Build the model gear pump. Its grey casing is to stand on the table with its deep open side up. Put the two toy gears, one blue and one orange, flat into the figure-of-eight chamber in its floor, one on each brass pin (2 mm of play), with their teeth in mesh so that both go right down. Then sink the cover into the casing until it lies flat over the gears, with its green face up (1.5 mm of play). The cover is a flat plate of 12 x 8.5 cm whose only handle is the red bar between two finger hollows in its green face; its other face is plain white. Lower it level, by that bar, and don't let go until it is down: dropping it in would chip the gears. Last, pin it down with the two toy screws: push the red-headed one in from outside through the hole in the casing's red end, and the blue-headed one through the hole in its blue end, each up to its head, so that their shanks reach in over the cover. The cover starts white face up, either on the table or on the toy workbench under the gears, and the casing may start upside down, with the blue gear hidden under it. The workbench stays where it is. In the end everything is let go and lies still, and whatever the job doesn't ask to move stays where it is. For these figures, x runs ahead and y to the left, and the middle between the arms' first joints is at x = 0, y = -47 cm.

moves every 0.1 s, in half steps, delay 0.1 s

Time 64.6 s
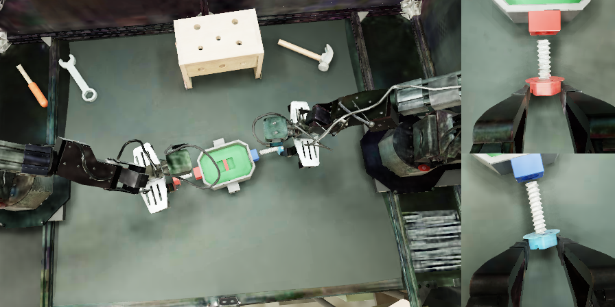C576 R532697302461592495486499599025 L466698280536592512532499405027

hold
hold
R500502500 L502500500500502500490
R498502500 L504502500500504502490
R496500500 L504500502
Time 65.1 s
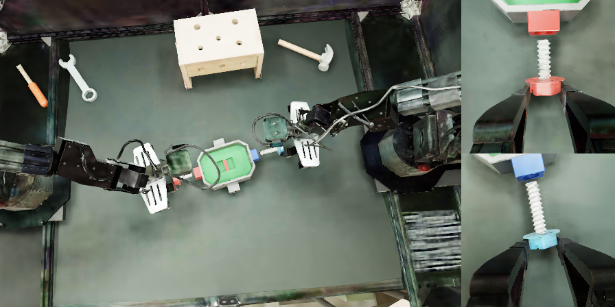C576 R532697301461592495486499599025 L466698280536593511531500405027

R494500499 L504500502500504504490
R494500499
R494500499
R494498499 L503502504
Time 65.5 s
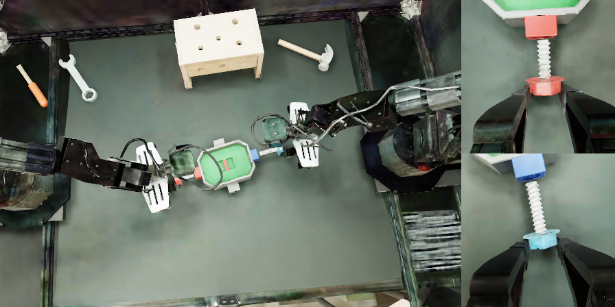C576 R532697301462592495486499599025 L467698280535593510529500404027

R488498499 L505502505
R488500499 L507502505
R488502499 L508502503
R488502499 L508504503
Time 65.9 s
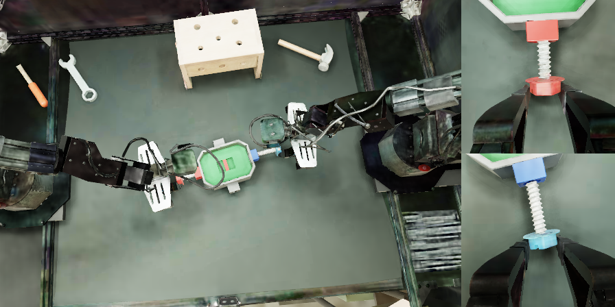C576 R530698301462592495486499599025 L468698280535593510529500404027

R488502499 L508504503
R490500499 L505504505
R494500499 L504500502
hold
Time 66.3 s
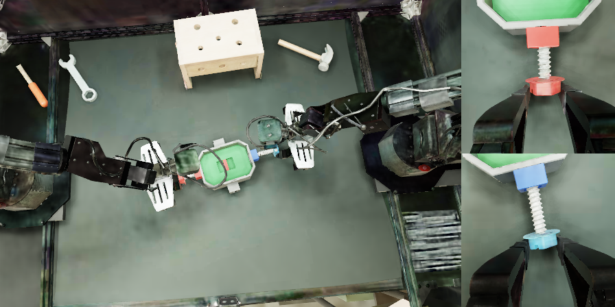C576 R529698301462592495486499599025 L469699281535593511529500404027

R496498501
R496498501
R496498501
R496498501
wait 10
R498500498 L502502502
R494500497 L506502503
R484498496 L514500504
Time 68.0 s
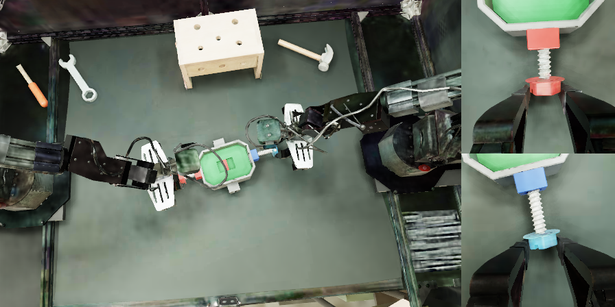C576 R528698301461592495486499599025 L470699281535593511529500404027

R479498493 L521500507
R473500491 L525500509
R471500488 L523500507
R471500490 L519500506
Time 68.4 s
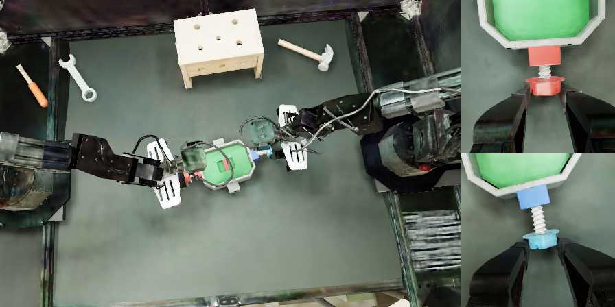C576 R525698300461592495486499599025 L473699282535593511529500404027

R473500489 L515500506
R481500492 L514498504
R487500492 L508500503
R491500495 L504498500
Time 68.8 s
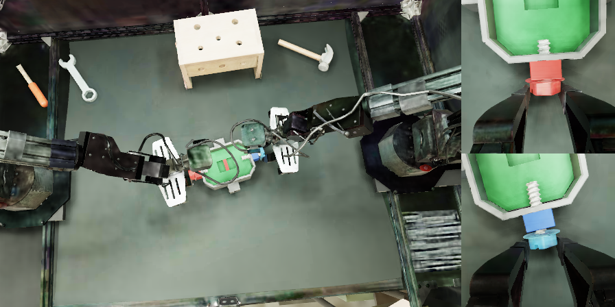C576 R520698298461592495486499599025 L476699283535593510529500404027

R495500495
R495498495
R492496497
R494496497
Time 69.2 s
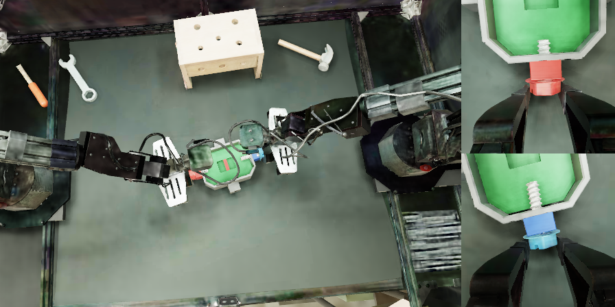C576 R520699298462592495486499599025 L476699283534593510529500404027

R495496495
R493496495
R494496497
R494496497
R495496495 L504498500
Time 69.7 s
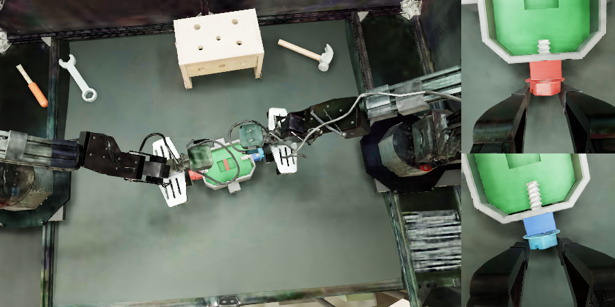C576 R520699298462592496486499599025 L476699283534593510529500404027

R494496497
R494496497
R495496495
R494496497
R494496497
R494496497
R494498497
R495496495
R493496495
R495496495
R498498498 L502500500
R500498500 L500500500
R498498500500500502523 L500500498500500498521
R498498500500500502523 L498500500500500500521
R502500500500500500516 L496502498500500500516
R506502501 L494502497
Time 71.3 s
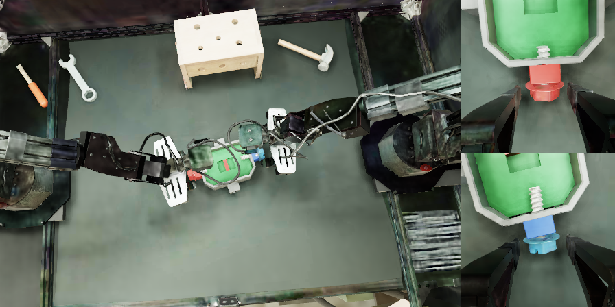C576 R519698298461592495487499599046 L477699283535593511529500404046

R508504503 L494504499
R508504501 L494502499
R506502503 L494502497
R508500503 L492500497
R512498503 L488498497
R519486506 L483486494
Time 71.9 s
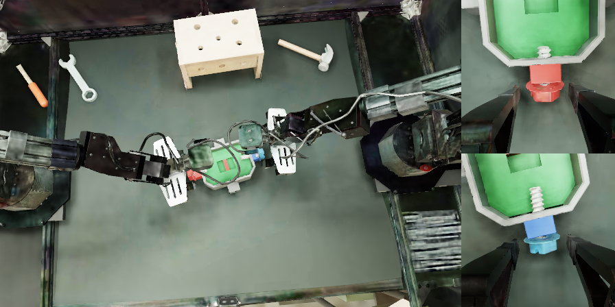C576 R519698298461592495486499599047 L476699283535593511529500404047

R525474507 L477472491
R529454512 L473450489
R531440514 L471438486
R530434516 L471430486
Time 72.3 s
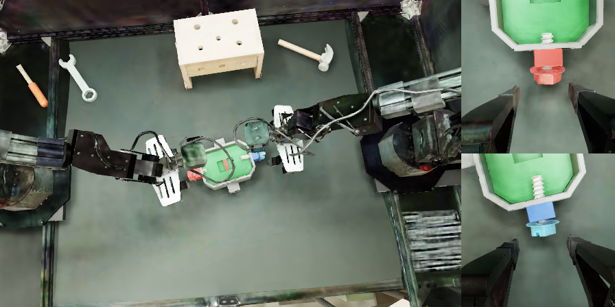C576 R523693298461592495485499599047 L473694283535593511531500405047

R528434516 L473430487
R519448512 L477448489
R509460511 L485462488
R501474508 L493478491
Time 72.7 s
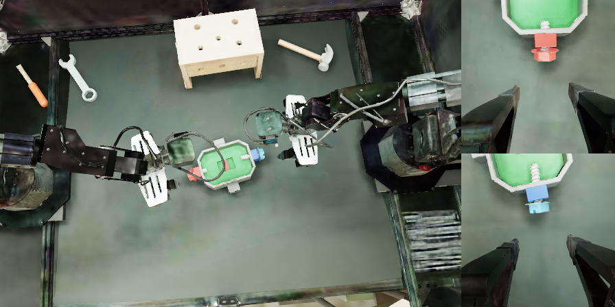C576 R528683299462592495485499599047 L468684282534593511531500405047

R497484510 L499488494
R495490507 L503492494
R493492507 L502494496
R493492507 L503494494
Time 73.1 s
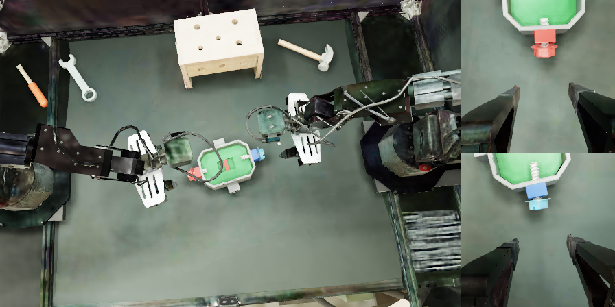C576 R528682299462592495485499599047 L467682281534593511531500405047

R493492507 L505492495
R497494506 L504494497
R498496504 L504496497
L502496498
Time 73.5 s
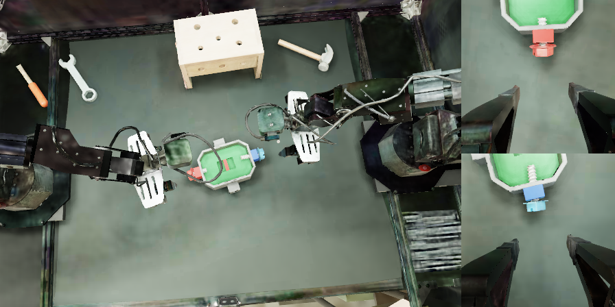C576 R528681300461592495486499599047 L467682281534593511530500405047

L502498498
hold
hold
hold
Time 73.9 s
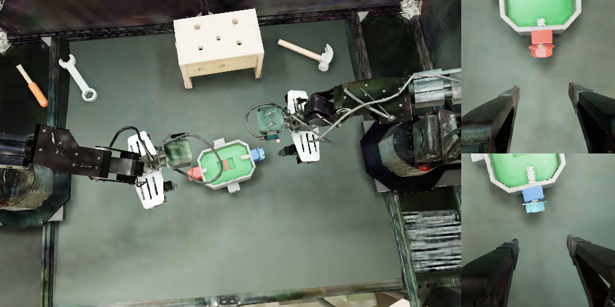C576 R528681300461592495486499599047 L468682281535593511530500404048

hold
hold
hold
hold
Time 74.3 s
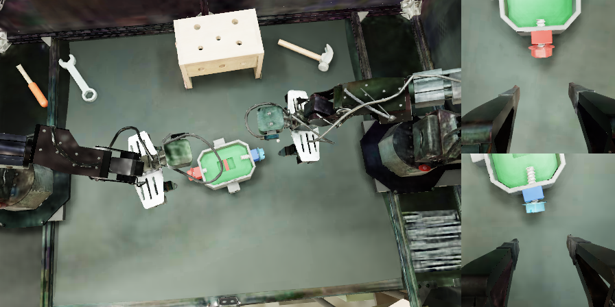C576 R528681300461592495486499599047 L468682281535593511530500404048

hold
hold
hold
hold
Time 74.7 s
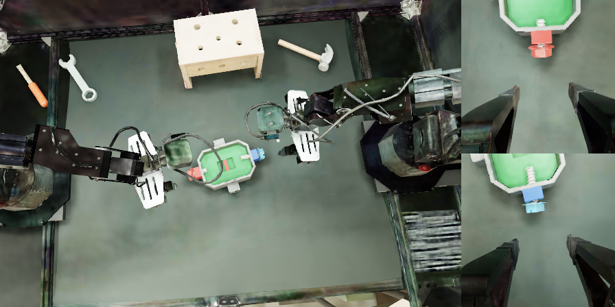C576 R528681300461592495486499599047 L468682280535593511529500404048

done
